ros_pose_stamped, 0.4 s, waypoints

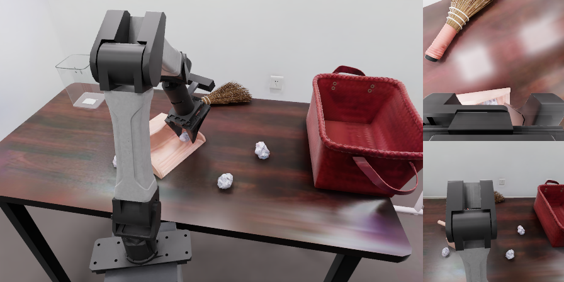R 354 -109 24, 28 -27 -92, -67 -74 1, 52. Camera -345 -101 550, 78 -10 -62, -12 -99 0
pose: {position: {x: 0.3539, y: -0.1089, z: 0.0238}, orientation: {x: 0.914, y: -0.354, z: 0.184, w: 0.076}}
gripper: {position: 0.0516}

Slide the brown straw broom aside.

pose: {position: {x: 0.3603, y: -0.1106, z: 0.0481}, orientation: {x: 0.911, y: -0.352, z: 0.201, w: 0.073}}
gripper: {position: 0.0492}
